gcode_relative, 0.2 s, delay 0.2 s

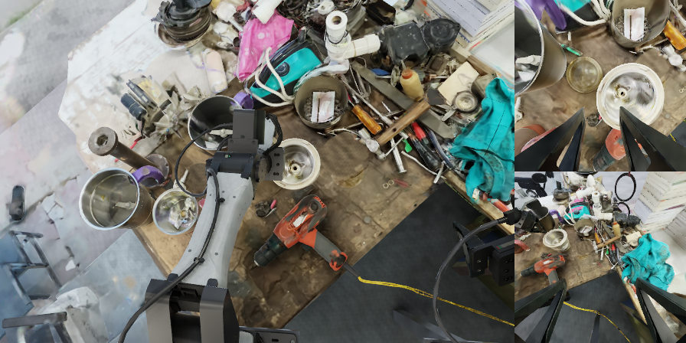R 252 -182 307, 72 29 -63, 37 -93 -1, 97. L 398 193 152, 34 -6 -94, -8 -100 4, 48. Camera 167 72 915, 26 18 -95, 3 -98 -17

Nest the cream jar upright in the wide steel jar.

T1 G91 G1 X0.0 Y0.0 Z0.0 A0.0 B0.0 C0.0 S98.2
T2 G91 G1 X-0.4 Y0.3 Z-0.2 A0.0 B0.1 C0.0 S47.7
